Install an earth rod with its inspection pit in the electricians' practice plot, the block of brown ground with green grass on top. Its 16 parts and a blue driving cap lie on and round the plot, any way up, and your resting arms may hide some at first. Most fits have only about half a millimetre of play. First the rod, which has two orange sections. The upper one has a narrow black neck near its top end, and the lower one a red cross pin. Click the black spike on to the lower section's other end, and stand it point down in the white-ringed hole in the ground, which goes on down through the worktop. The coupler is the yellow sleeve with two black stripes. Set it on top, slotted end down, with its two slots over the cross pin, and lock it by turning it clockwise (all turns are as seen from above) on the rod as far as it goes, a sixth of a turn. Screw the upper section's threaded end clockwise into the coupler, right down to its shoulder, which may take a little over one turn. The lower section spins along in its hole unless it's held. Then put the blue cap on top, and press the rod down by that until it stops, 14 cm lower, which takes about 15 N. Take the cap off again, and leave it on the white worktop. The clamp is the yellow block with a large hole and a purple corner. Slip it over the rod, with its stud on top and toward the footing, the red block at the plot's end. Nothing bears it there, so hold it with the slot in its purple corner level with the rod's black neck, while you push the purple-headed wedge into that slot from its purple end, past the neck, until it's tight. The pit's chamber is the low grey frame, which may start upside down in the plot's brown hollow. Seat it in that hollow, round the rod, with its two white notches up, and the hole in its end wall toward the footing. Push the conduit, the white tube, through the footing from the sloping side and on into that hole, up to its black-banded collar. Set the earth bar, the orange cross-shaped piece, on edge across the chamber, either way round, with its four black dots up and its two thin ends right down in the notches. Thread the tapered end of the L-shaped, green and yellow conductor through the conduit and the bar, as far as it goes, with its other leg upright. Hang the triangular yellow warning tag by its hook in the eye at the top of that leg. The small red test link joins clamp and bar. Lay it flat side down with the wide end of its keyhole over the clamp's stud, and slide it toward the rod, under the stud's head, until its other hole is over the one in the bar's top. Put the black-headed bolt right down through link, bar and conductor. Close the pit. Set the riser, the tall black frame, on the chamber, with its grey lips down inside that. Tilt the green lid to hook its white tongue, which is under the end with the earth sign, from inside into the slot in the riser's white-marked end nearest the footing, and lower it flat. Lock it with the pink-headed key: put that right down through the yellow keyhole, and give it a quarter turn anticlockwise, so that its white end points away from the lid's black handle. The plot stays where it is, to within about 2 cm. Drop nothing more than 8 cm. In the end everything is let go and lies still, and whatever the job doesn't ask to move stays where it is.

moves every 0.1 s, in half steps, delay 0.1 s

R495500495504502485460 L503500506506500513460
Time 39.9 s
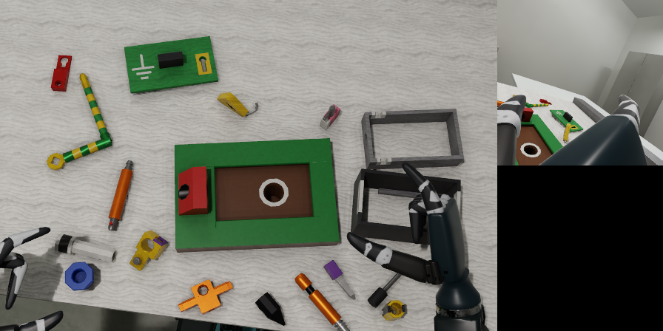C570 R539698315420476556560457567095e569744218 L437712293598504519483473595096e391732197

R487498490508502471460 L504504512510500529460
R484496484511502464474 L506500515513502537467
R481498482513502462492 L506500515515502538485
R482502484513500460500 L506502515515504538494
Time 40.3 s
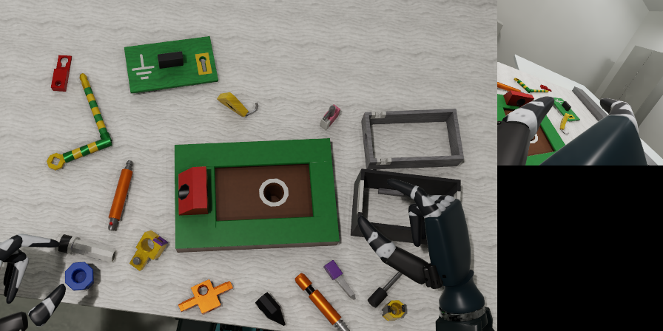C570 R538698313419488557553443563049e572743217 L437713295596520520488464592043e389731199

R484502484511500462500 L506504515513506537500
R484504484511500462500 L506504515515506536500
R483502482513498462500 L506504513515508536500
R482504484513498460500 L508506513515510536500e458464532
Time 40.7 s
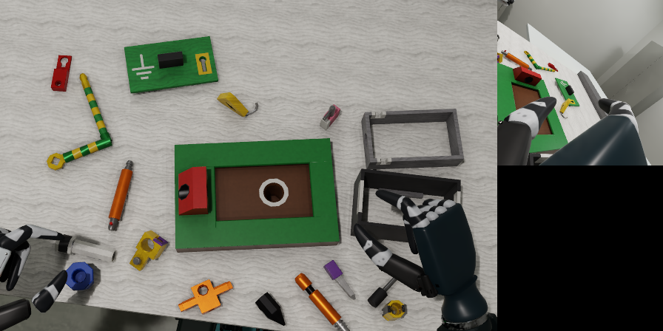C570 R534700310419505558537427558047e577741216 L438713299589540522500453588039e385728205

R484506484515498460500 L506508513515510538500e452456533
R482504484515496462500 L506510513515510538500
R484504484515496464500e545472504 L506508513515510536500
R484504484515496462500e549468505 L506508513515512536500e460452536
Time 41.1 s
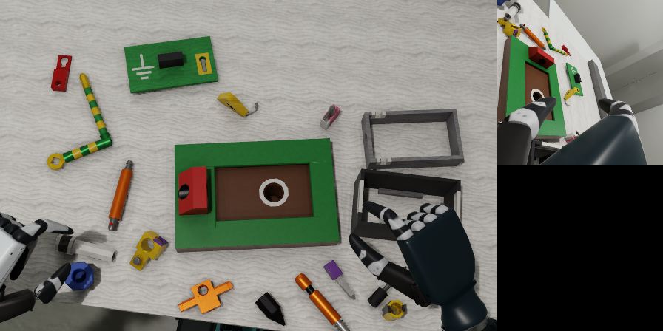C570 R531702307422522558515415551047e583738216 L439714301578559523517445582039e379723211

R488504485517496461500 L506510513515512536500e454444536
R488502487519494463500 L504512514515514536500
R486502486519492463500 L502512516517512534500
R484504484520492465500e546460512 L504510516519514534500e471452538
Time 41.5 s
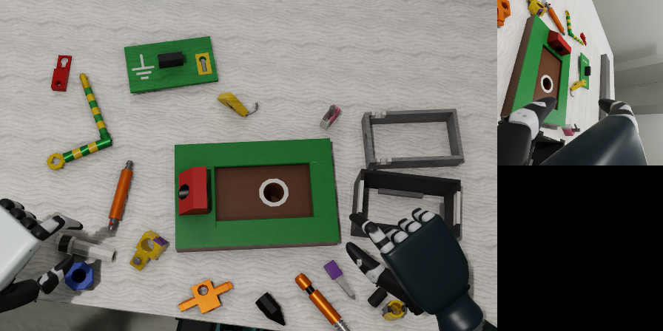C570 R528705304428536559490410542047e591733217 L440716304564573525537443573039e373715218

R484504484520492465500e550454513 L504510516518514532500e469444539
R488506485519492463500 L502514516517514534500
R488502487520492465500 L500514518517514534500
R484502484520488467500 L504512518520516532500e485460538
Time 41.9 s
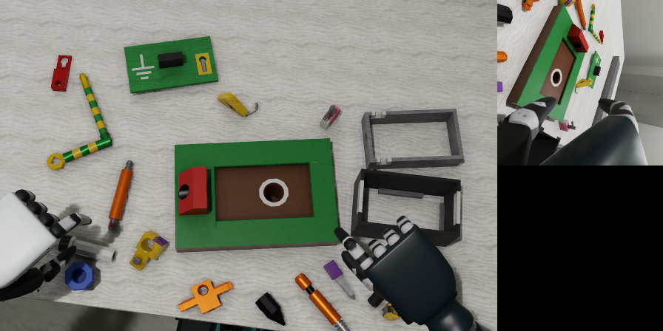C570 R525708301435546561466411530047e598726218 L442717307549582531556444561039e369708225

R481506482520488467500e539452519 L505512520520516530500e483450539
R482508484522488467500e541444521 L502516518518516532500
R488506485524486467500 L501516520520516530500
R488504487524486469500 L503518520520518528500
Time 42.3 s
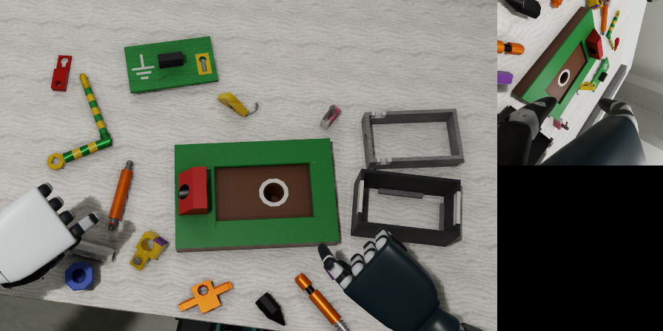C570 R522712297441552562444419516047e603720221 L443719310536585539572448546039e367702232

R484508484522486469500 L501520520520518530500e493456539
R477512481522482469500e524452525 L500520518520518530500e495458539
R477510481522482471500e526444529 L501516520520520528500
R486508486524482470500 L501518522520520528500
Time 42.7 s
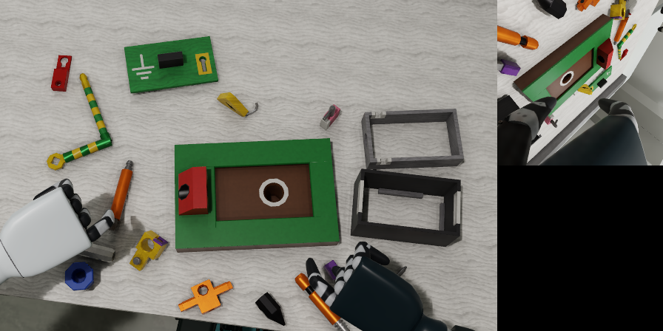C570 R519717294447556564427432499047e607714224 L445723314526584548586457527039e367696239

R484504486527482472500 L501520522520520528500
R479512483525480472500 L503522520520520528500
R477518477521478473500e510458531 L501522520518520528500
R477518479521478473500e511452535 L501522520518520526500e507466537
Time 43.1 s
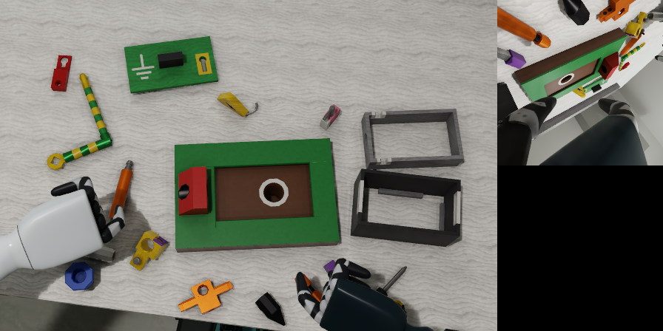C570 R517721291450556567416449480047e609708228 L447726318519580557595471509039e369693246

R482510484527478472500 L501522520518522526500e509466539
R480508487527476476500 L499522520518522528500
R477518481523476477500e498470533 L499520522518522528500
R475526479521476477500e497468537 L499522520513520524500
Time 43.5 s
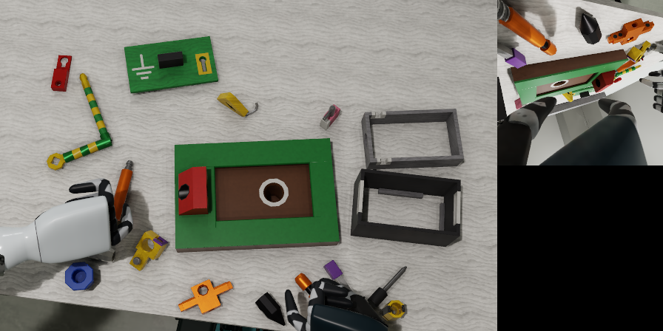C570 R514726287451554568413470461047e610703232 L448730321515574565599489490039e371688252

R478518485525474476500 L500524516511518523500e513468537
R478514487525474478500 L498540516506510515500e514478530
R478520485522474481500 L494550517503504508500
R482516486513482488500e492478529 L491540511
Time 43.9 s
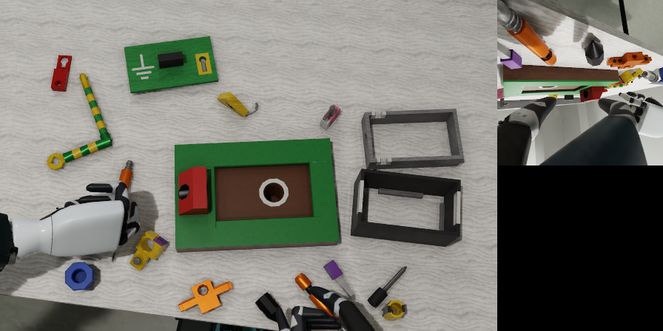C570 R512731283449551569417492444047e610698237 L450735324514571569598501479039e373686258

R483518490511484488500e490474534 L494526501
R483516496516482486500 L492512499e499476510
R486508502513488490500 L488508500e497468510
R486510500506492497500 L486506502
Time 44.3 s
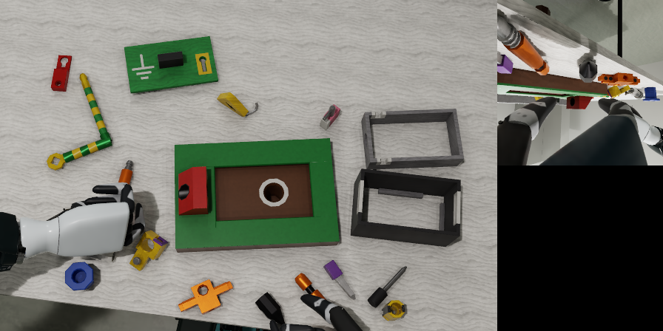C570 R510736281446551567423504436047e608696241 L451739324515571568598500478039e375686260

R490518501e490496517 L485500506
R490520501e490496517 L486502504
R490514503 L488504502e499478508
R489508508 L492506501e501476510
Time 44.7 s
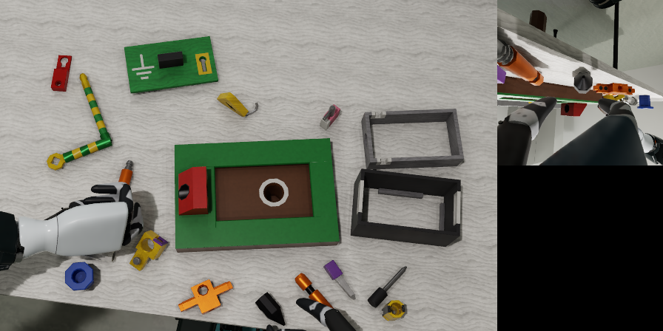C570 R509740280445552565426505433047e607695243 L450739324514571569598501479039e375684261

R491510505 L496500503
R490512503 L501496504
R490510501
R492506499e493498511
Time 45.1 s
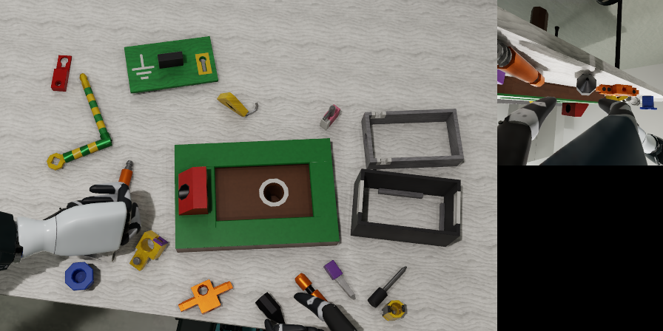C570 R508741282445551566425506434047e606696244 L450739325513571569598502479039e375682262

R492502499e495494511 Le501488506
R496500503 Le501488506
R495494505
R494496503
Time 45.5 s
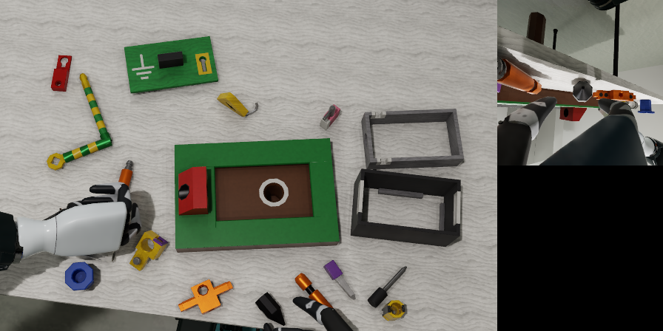C570 R508743281445552566426505433047e606696245 L450739324513571569598502479039e375680262

R494496503
R494496503
hold
hold
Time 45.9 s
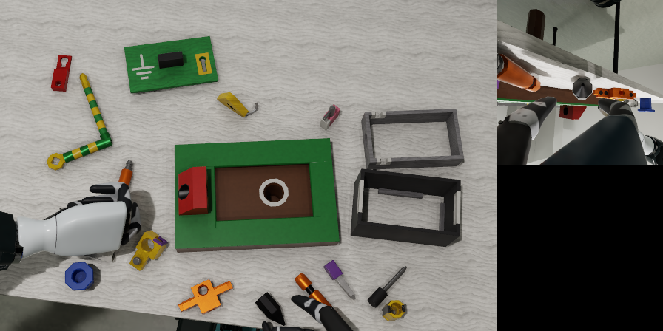C570 R507742281445551566426506433047e605696245 L450739325514571569598502479039e375680263

hold
hold
R494512503 L499510504498498500500
R491522505498502500500 L497518506
R491522505 L497520506500498502500
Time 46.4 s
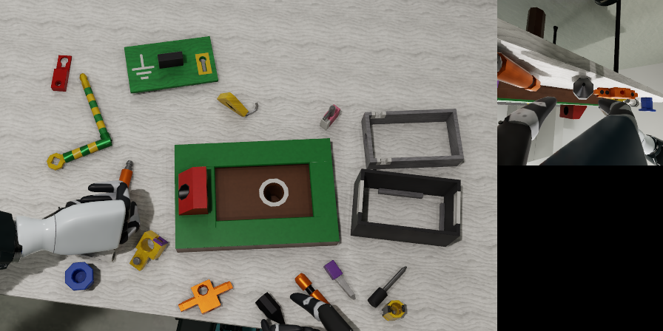C570 R507743283445550566425506434047e605697246 L449740326512572569598502480039e375680263

R490520501 L503520504
R492518503 L504520501
R494518501 L504522501
R494514499 L504518499
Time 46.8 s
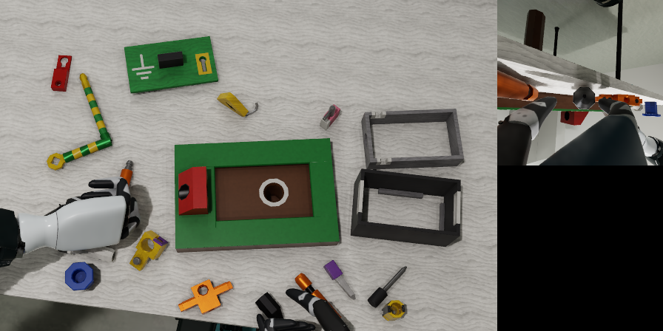C570 R506746285446550567425506435047e603699247 L448742327511571569598502482039e376682264

R496512497 L504518497e507500509
R496508499 L503518496e507500509
R498508498 L503516496
R497504496 L504508499
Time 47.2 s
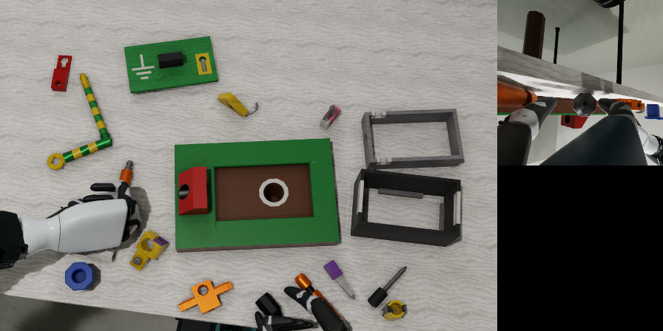C570 R505747286446550567424506435047e602700247 L448746327511571569598503482039e377682264

R499504494 L504508497
R499504494 L503508496
R499504494 L503506496
R499504494 L505506495
R499502494 L504504497
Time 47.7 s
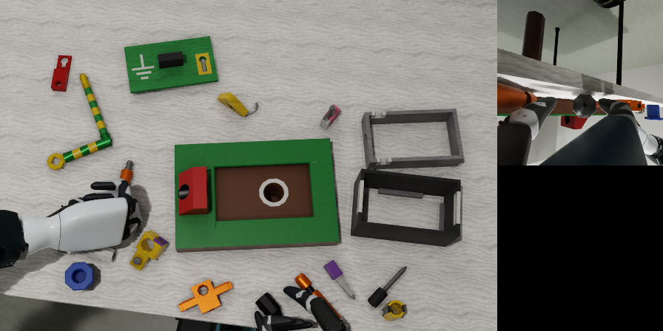C570 R505747285446551567424505435047e602700247 L448745328511571570598503482039e377683265

L503504496
L504504497
L501504496
L502502498
R500500500500500500460 L502500498498500498464
R500500500500500500460 L502498498498500500464
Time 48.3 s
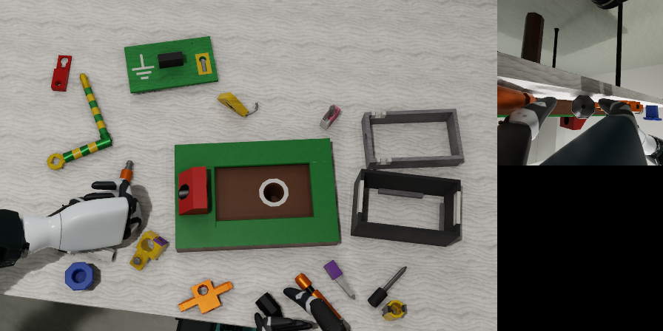C570 R505748285445551567425505434034e602701247 L448746328511571570598503482027e378683265

R500500500500500500484 L502496498498500500490
R500500500500500500483 L500498498500500500490
R500500500500500500483 L498498500500500500490
L498496500
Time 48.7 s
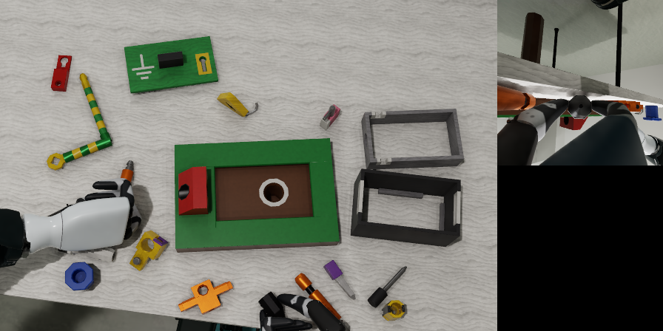C570 R505748285445551567425505434023e602700247 L449746328511571569598503481016e378682265

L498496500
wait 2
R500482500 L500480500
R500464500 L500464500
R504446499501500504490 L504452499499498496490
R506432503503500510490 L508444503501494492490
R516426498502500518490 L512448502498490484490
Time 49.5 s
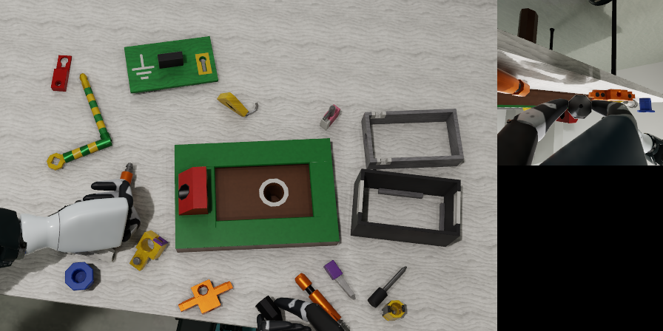C570 R504742283443551565426502433023e603698247 L449741326512573567598501482016e376680264

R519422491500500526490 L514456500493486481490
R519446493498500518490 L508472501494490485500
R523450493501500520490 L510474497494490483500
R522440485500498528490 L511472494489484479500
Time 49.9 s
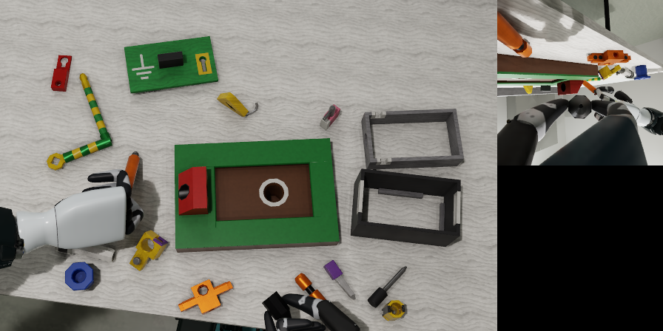C570 R506729282436542564427492432023e608694243 L452734326515575564599489489000e375678263

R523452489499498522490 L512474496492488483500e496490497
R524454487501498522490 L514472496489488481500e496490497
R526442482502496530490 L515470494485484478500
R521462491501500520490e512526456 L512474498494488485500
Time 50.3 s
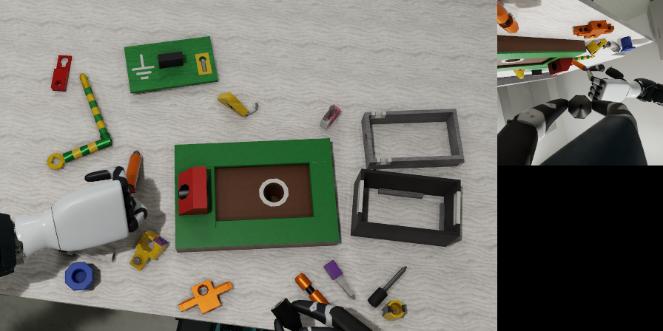C570 R508717278426528562433479429023e612693237 L455730324520579558597475500000e374678262

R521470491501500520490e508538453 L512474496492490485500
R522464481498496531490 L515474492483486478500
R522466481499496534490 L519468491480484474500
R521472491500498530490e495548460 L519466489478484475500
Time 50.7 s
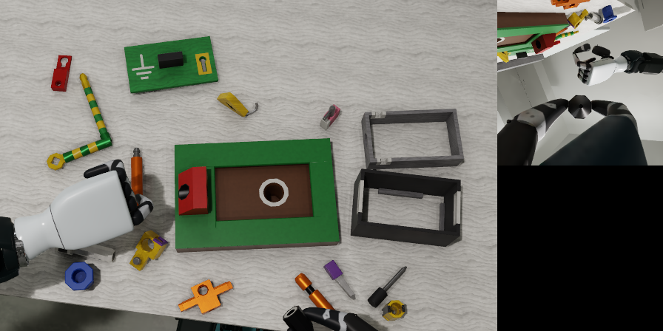C570 R511708275420513559441468426023e613698230 L458725322527582551592462512000e373678261

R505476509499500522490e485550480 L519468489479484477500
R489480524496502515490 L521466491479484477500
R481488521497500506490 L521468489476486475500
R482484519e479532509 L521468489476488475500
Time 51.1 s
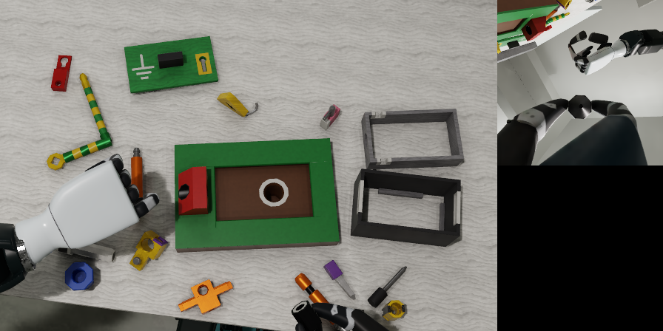C570 R512704276419503559445461426023e612704227 L462719320536584540582451529000e373678260

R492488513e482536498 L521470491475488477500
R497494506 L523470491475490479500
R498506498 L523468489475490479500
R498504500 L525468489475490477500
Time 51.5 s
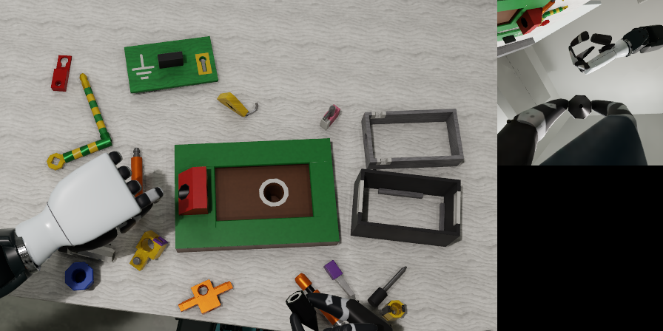C570 R511701278419501559446461426023e609709227 L466714317547584527571446545000e373678260

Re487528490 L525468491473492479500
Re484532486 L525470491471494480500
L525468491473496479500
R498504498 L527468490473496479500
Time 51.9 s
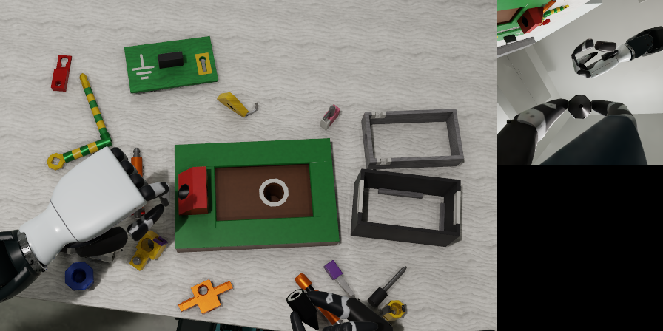C570 R511701279419501559445461426023e608711226 L471709314559580511560447560000e374679261

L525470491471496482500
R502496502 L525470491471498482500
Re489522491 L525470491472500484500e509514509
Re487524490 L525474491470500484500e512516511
